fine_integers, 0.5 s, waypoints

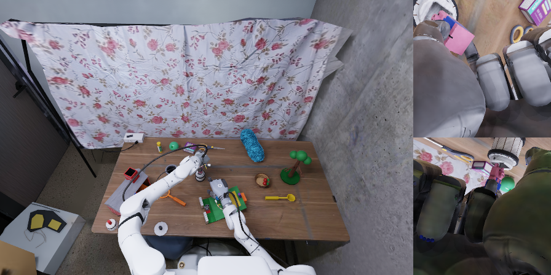R 548 42 109, 50 22 -84, -86 7 -50, 47, tips -62 -140 231, -59 -196 231, -26 -142 131, -7 -150 124, 12 -154 121. L 669 99 120, 12 35 -93, 94 -34 -1, 19, tips -51 150 225, -52 179 226, -20 146 129, -1 149 124, 18 153 119. Camera -65 66 1251, 66 -1 -75, 0 -100 0
54798,4178,10866,-18187,18351,-2730,4683,-6189,-13961,23135,-5915,-19600,23124,-2561,-14249,13085,-689,-15033,12374,1219,-15444,12074,66884,9918,12003,-23649,-16536,-4408,1899,-5130,15047,22499,-5209,17892,22573,-2040,14568,12922,-107,14891,12364,1801,15336,11855

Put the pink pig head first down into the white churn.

54807,4186,10874,-18178,18345,-2731,4960,-6190,-13966,23134,-5910,-19586,23122,-2559,-14245,13091,-691,-15037,12369,1219,-15444,12074,67202,9965,10635,-23585,-16454,-4335,0,-5124,15045,22499,-5199,17870,22568,-2040,14567,12923,-107,14891,12363,1801,15336,11855
